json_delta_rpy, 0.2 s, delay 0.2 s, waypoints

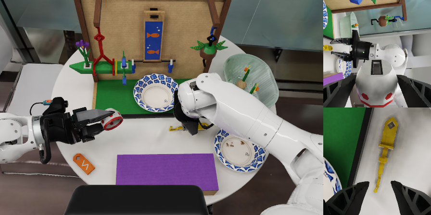R 432 -147 72, 18 -5 -98, -94 -30 -15, 29. L 345 69 254, 27 -96 -4, -8 -7 99, 52. Camera 3 -3 847, 53 -8 -84, -6 -100 6

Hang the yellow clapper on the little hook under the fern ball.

{"right": {"position": {"x": 6.5, "y": -5.0, "z": 0.8}, "rotation": {"roll": 5.7, "pitch": 9.8, "yaw": -11.6}, "grip": 0.39}, "left": {"position": {"x": 0.1, "y": 0.0, "z": -0.3}, "rotation": {"roll": -0.1, "pitch": -0.1, "yaw": 0.0}, "grip": 0.14}}
